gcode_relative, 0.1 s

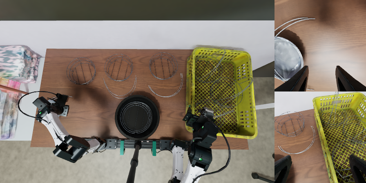R 214 -316 340, 79 -24 -57, -29 -96 0, 90. L 242 498 149, 24 11 -97, -18 -97 -15, 42. Camera 149 -1 1102, 22 1 -98, 2 -100 -1

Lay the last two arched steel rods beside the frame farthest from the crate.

T1 G91 G1 X0.0 Y0.0 Z0.0 A0.0 B0.0 C0.0 S90.8
T2 G91 G1 X-4.0 Y27.6 Z2.1 A0.2 B1.5 C1.2 S43.0
